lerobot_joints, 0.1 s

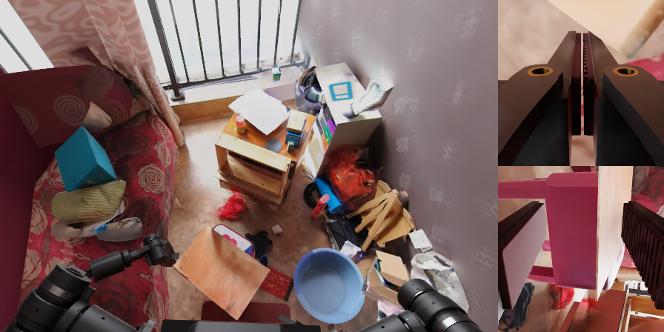R joints -129 90 75 -66 -34 -57 -72, 67 -162 -176, 44 84 -32, 21 25 94, 46. L joints 79 78 -51 -83 -26 71 32, 304 363 -218, 0 -1 -100, -100 -1 0, 1. Camera -23 -14 1194, 54 1 -84, 3 -100 0
{"right_j1.pos": -129.2, "right_j2.pos": 90.3, "right_j3.pos": 75.2, "right_j4.pos": -66.4, "right_j5.pos": -33.8, "right_j6.pos": -57.2, "right_j7.pos": -71.7, "right_grip.pos": 54, "left_j1.pos": 78.5, "left_j2.pos": 77.7, "left_j3.pos": -51.3, "left_j4.pos": -83.4, "left_j5.pos": -25.9, "left_j6.pos": 70.5, "left_j7.pos": 31.5, "left_grip.pos": 1}

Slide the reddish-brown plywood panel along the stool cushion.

{"right_j1.pos": -129.2, "right_j2.pos": 90.3, "right_j3.pos": 75.2, "right_j4.pos": -66.4, "right_j5.pos": -33.8, "right_j6.pos": -57.2, "right_j7.pos": -71.7, "right_grip.pos": 57, "left_j1.pos": 82.8, "left_j2.pos": 78.6, "left_j3.pos": -49.4, "left_j4.pos": -87.9, "left_j5.pos": -21.7, "left_j6.pos": 71.4, "left_j7.pos": 27.9, "left_grip.pos": 1}
